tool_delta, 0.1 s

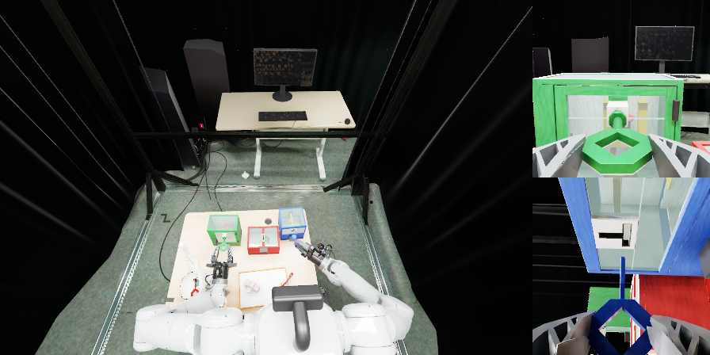R 150 1154 485, -79 0 62, 0 100 0, 40. L -234 1109 453, -1 -4 100, 100 0 1, 42. Camera 1274, -1 77 64, 100 1 0

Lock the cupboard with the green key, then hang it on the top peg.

R500500500500500500460 L501498503498496501458
